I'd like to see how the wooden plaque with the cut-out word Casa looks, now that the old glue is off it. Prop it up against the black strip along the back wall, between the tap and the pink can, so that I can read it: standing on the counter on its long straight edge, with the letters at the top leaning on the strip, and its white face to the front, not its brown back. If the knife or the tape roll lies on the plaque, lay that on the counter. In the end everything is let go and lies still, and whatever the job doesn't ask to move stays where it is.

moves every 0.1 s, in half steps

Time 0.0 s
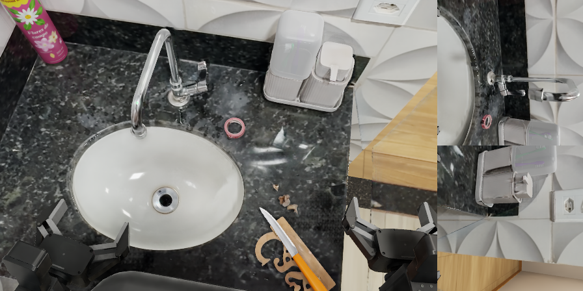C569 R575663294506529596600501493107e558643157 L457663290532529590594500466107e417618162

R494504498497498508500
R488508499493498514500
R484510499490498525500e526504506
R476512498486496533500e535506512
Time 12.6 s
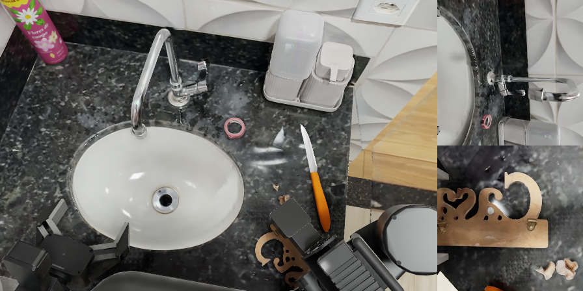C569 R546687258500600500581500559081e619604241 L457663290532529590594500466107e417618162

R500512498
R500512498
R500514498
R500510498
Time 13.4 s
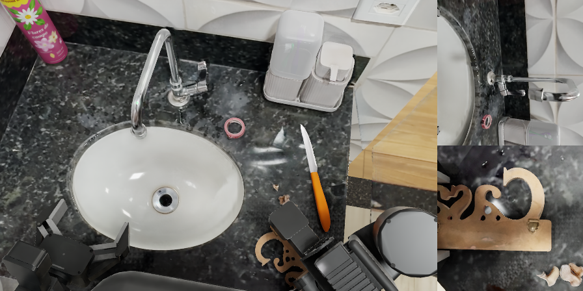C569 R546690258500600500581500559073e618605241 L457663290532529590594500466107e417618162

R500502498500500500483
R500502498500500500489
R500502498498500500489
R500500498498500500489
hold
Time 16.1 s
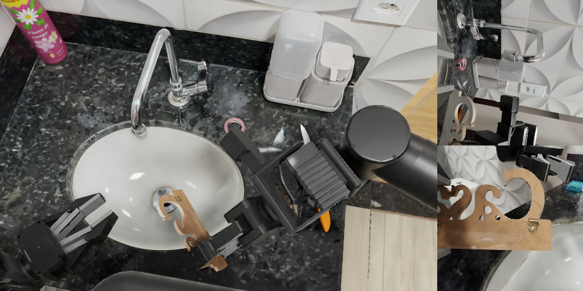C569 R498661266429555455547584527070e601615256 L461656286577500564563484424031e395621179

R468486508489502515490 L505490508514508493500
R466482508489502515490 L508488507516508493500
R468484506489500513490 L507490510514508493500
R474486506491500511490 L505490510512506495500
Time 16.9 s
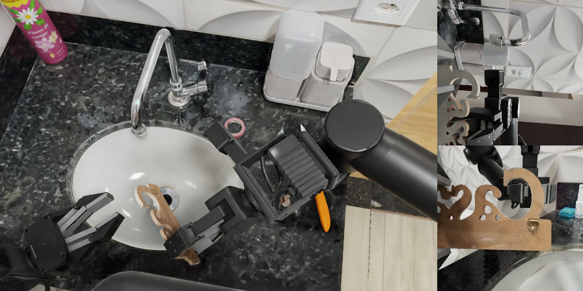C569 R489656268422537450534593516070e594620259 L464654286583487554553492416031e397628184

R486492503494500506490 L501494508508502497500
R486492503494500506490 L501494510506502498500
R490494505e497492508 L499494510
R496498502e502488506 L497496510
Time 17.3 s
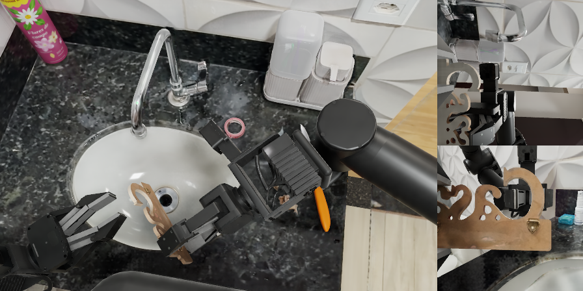C569 R486655268421533449531594512070e592620260 L465653286584484551551495414031e397630185

L495496508
L495496508
L495496508
L495498508
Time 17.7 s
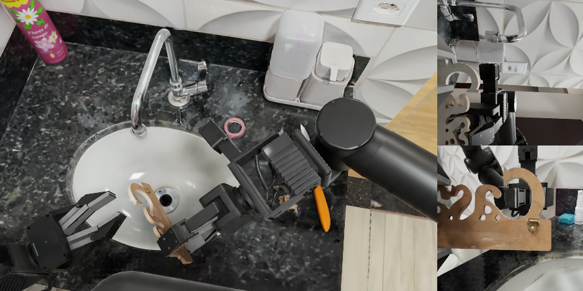C569 R486655268421533449531594513070e592619261 L465653286584484552552495414031e397630185

L496498506
L498500504
hold
hold
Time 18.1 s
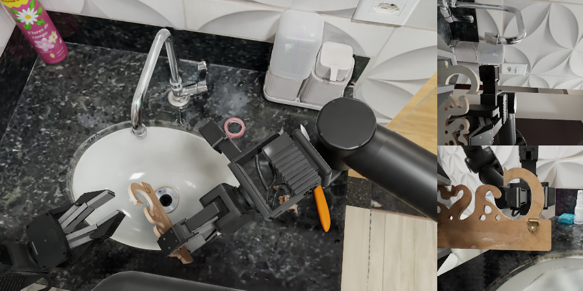C569 R487655268421533449531594513070e592619261 L465653287584484552552494415031e396630186

hold
L511498509
L523496519
L519496513
L517494511
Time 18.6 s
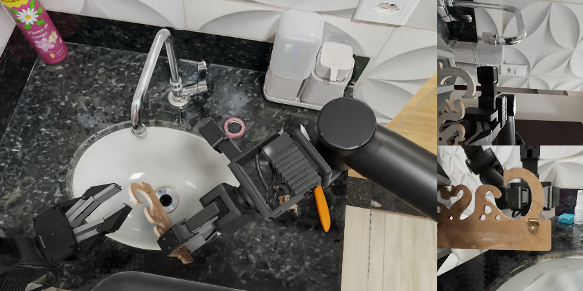C569 R487655268421533449531594513070e592619261 L467652289584484553552494415031e397632188

L519496511
L521496511
L516496507
L514496507
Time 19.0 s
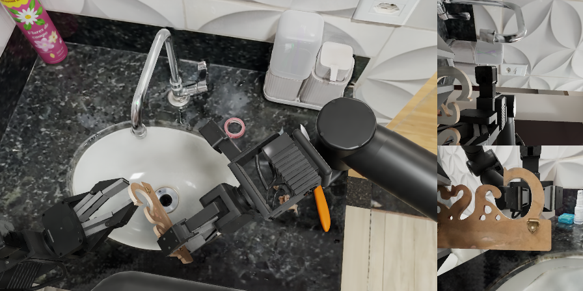C569 R487655268421533449531594513070e592619261 L471652291584484552552494415031e397634189

L514498507
L514498507
L510498505
L508496505
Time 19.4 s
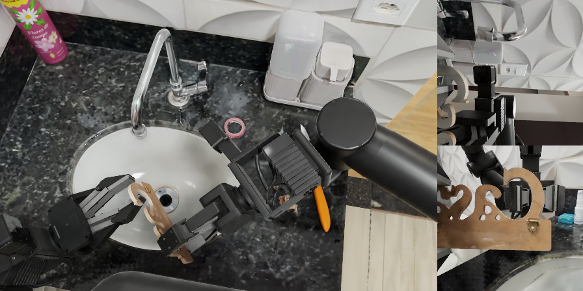C569 R487655268421533449531594513070e592619261 L473651293584484552552494415031e398635190

L506498504500500498476
L504500500502502498476
L502500500500500500484
L500500500500500500490
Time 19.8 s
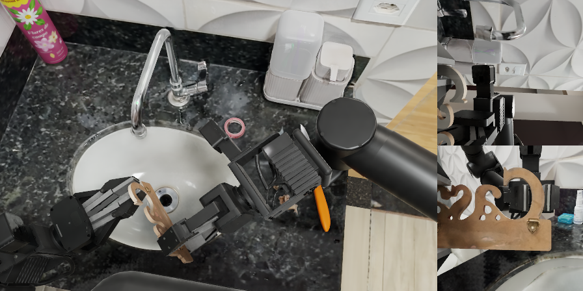C569 R487655268421533449531594513070e592619261 L473651293584483552552494415016e398635191

L500500500500500500490
L500502498500500500490
hold
hold
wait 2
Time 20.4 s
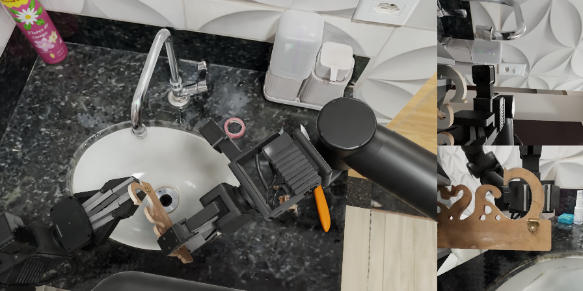C569 R487655268421533449531594513070e592619261 L473651293584483552552494415016e398636190

R500500500500500500519
R500500500500500500519
R500500500500500500515
hold
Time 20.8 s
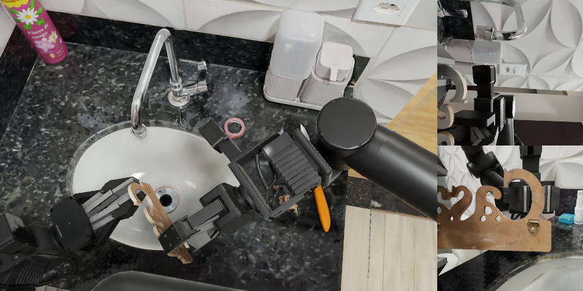C569 R487655268421533449531594513087e592619261 L473651293584483552552494415016e398635190

hold
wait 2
R517492511
R533486522
R547486545504512498500
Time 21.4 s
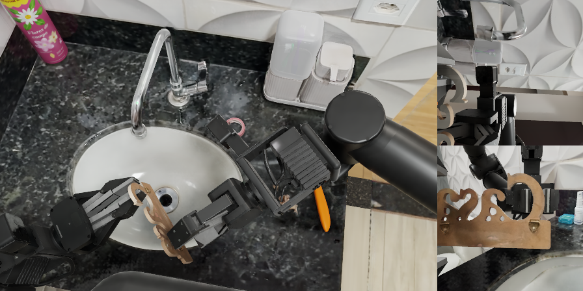C569 R491654271421534449532594513088e594618260 L473651293584483552552494415016e398635190

R552492555506522498500
R549494549506522498500
R547496547506520498500 L493504510500496502490
R549498549506520496500 L487508519498490506490
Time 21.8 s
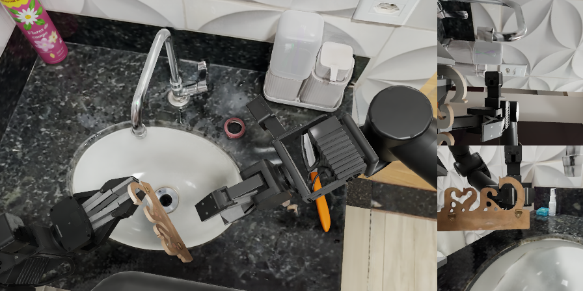C569 R501653281415537463535593512088e602614256 L473652294583484554554494416016e399636190

R551498553504522496500e535476480 L483510523498488506490
R551496551504520498500 L478510529499484508490
R553498551506518496500 L471516542497478510490
R553498551506518496500 L467516542497478510490
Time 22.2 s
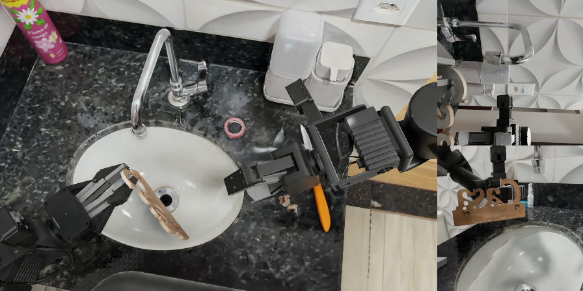C569 R511653291412540475539592509088e608611252 L468655300576490564564496423016e400636189

R553496553506518498500 L467514544497478510490
R556496555506518498500 L467514550497478510490
R553496553504518496500 L469510550497478510490
R545494543504516496500 L466510556497476510490
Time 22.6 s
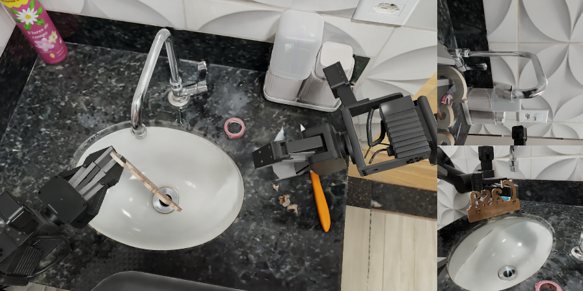C569 R521652301411543487542590507088e611608249 L461659310565498576576499435016e401638190

R536496536504512498500 L464510562495476512490
R526496528502508498500 L469508554495480510490
R513498515 L469504554495480508490
R504498504 L464508560493478508490
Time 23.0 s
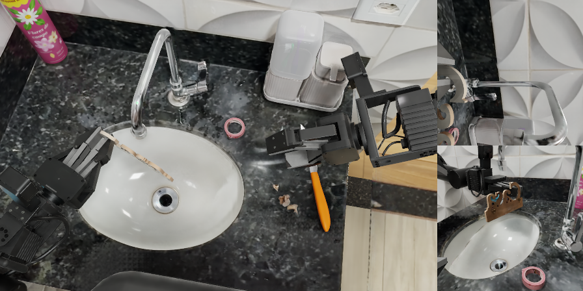C569 R525651305411544492544590506088e612607249 L454662321552507585585502448016e402640194

L466502560495480508490
L468500562492480506490
L466502566490480505490
L466500568490480505490
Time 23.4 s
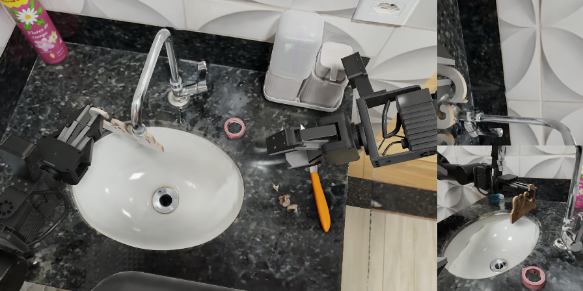C569 R525651305411544492544590506088e612607248 L447664333538517591592503461016e403644201

L471500572490482505490
L475500574490484503490
L475500574490484503490
L483500575490488501490
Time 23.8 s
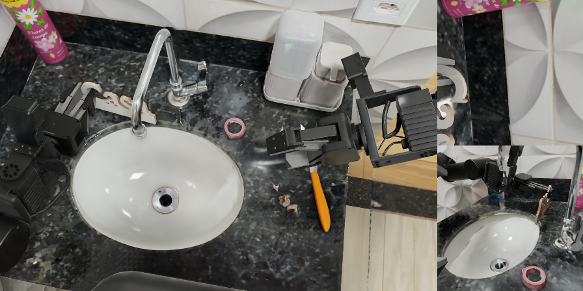C569 R526652305411544492544590506088e613607248 L442667347527526593596502472016e404649212

L489500577490490501490
L489500579490490501490
Re502490502 L497498576490492501490
Re502488502 L504498568492494501490
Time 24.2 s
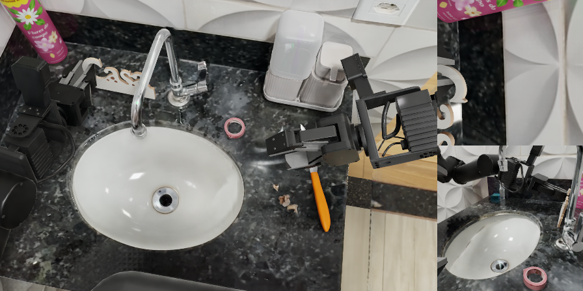C569 R525652305411544492544590506088e613607249 L440669360520534592598501478016e407652227

L508496558492496501490
L505498546492498501490
L504494538
L504496530496498500490
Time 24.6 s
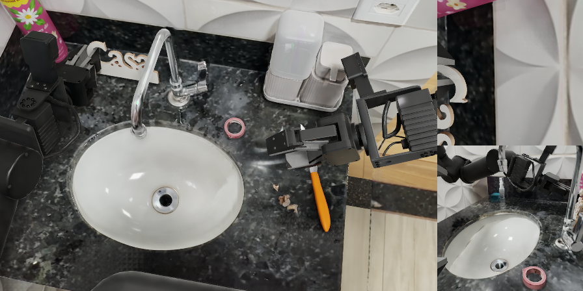C569 R526652305411544492544590506088e613606249 L441670369519539590598500480016e409652237

L504500524
L503496520498498500490
L503500518
L503500518496498500490
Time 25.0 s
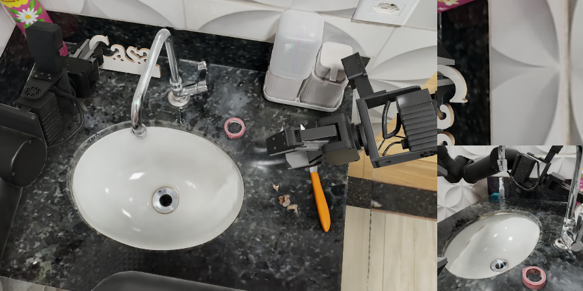C569 R526652305411544492544590506088e613606249 L442670372517541590598500481016e411652241

L501500516
L503496516
L503498510
L500498504
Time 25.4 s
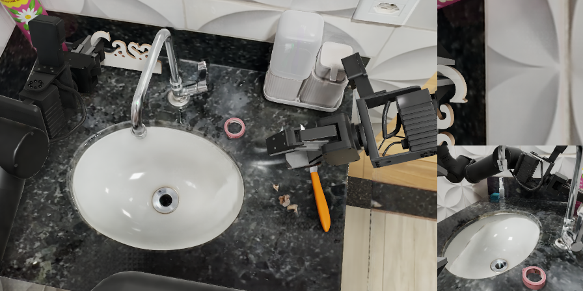C569 R526652305411544492544590506088e613606249 L442670374517542589598500481016e412652244

hold
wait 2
L500504506
L501508510
L503506508
